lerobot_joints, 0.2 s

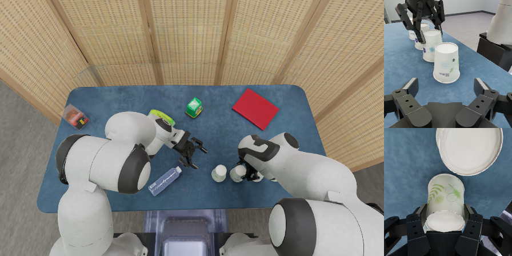R joints 11 -2 -22 -159 30 143 -7, 338 -274 76, -9 34 -94, -97 -24 0, 54. L joints -17 31 0 -123 -68 107 108, 390 -80 81, -45 -79 -42, -87 49 1, 85. Camera 78 -19 1041, 45 -1 -89, 0 -100 2
{"right_j1.pos": 10.7, "right_j2.pos": -2.4, "right_j3.pos": -22.4, "right_j4.pos": -158.8, "right_j5.pos": 29.8, "right_j6.pos": 143.5, "right_j7.pos": -6.8, "right_grip.pos": 64, "left_j1.pos": -17.5, "left_j2.pos": 30.6, "left_j3.pos": 0.3, "left_j4.pos": -123.3, "left_j5.pos": -67.7, "left_j6.pos": 106.8, "left_j7.pos": 107.9, "left_grip.pos": 100}

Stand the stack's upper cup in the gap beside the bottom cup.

{"right_j1.pos": 10.8, "right_j2.pos": -1.9, "right_j3.pos": -22.4, "right_j4.pos": -158.6, "right_j5.pos": 30.3, "right_j6.pos": 143.8, "right_j7.pos": -7.2, "right_grip.pos": 65, "left_j1.pos": -17.5, "left_j2.pos": 30.6, "left_j3.pos": 0.3, "left_j4.pos": -123.3, "left_j5.pos": -67.7, "left_j6.pos": 106.8, "left_j7.pos": 107.9, "left_grip.pos": 100}
